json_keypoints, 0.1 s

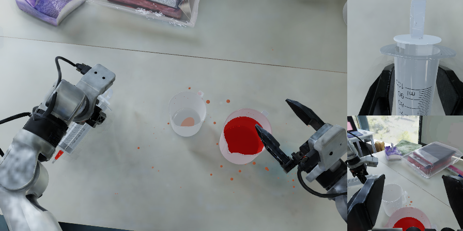R 292 -150 258, 73 68 -9, 68 -74 -2, 61. L 349 191 25, 15 -12 -98, -54 -84 2, 38. Camera 80 1 925, 29 2 -96, 6 -100 0
{"right": {"points": [204.6, -231.1, 268.2, 265.1, -120.3, 258.6, 319.8, -179.7, 257.1]}, "left": {"points": [331.1, 205.4, 143.0, 333.1, 166.7, 25.8, 364.3, 215.7, 24.5]}}

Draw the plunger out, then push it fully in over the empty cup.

{"right": {"points": [204.7, -231.2, 268.3, 265.0, -120.2, 258.6, 320.0, -180.0, 257.2]}, "left": {"points": [330.7, 212.3, 140.4, 336.0, 180.0, 22.5, 360.4, 221.3, 22.0]}}
